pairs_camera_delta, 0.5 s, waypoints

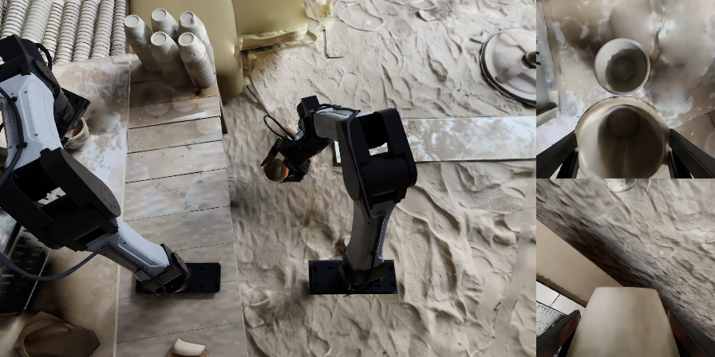R 15 -22 871, -64 46 61, 71 66 25, 67. L -462 -122 733, -33 18 93, 34 -89 30, 68. Camera 1294, 0 -30 -95

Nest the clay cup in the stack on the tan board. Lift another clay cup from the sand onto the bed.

R: position x=-155 y=-35 z=-93 rotation rx=-29.6 ry=+4.7 rz=+12.2 grip=-3 | L: position x=+0 y=+0 z=+0 grip=-2
